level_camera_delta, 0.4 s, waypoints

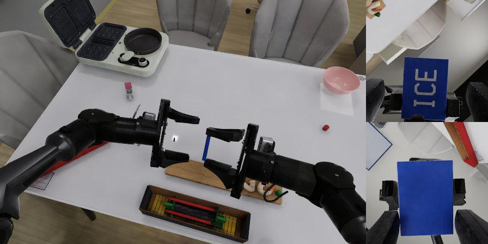R 61 437 221, -89 19 42, -17 70 -69, 53. L 12 455 253, 97 23 0, 16 -71 68, 74. Camera 695, 0 83 55, 100 0 0

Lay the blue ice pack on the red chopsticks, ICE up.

R500500500500500500495 L528506498499501499501
